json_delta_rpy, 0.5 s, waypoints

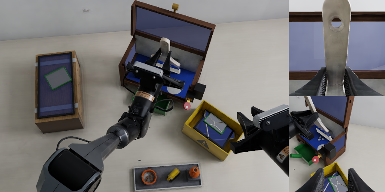R 261 -236 273, 85 22 -48, 24 -97 -1, 30. L 502 -86 189, 87 -48 8, -48 -88 -2, 23. Camera 4 33 950, 44 -6 -89, -13 -99 0

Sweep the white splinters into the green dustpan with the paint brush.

{"right": {"position": {"x": -0.7, "y": 0.6, "z": 0.5}, "rotation": {"roll": 0.0, "pitch": 0.0, "yaw": 0.3}, "grip": 0.31}, "left": {"position": {"x": 1.1, "y": 1.1, "z": -4.8}, "rotation": {"roll": 0.0, "pitch": 0.1, "yaw": 0.7}, "grip": 0.00}}
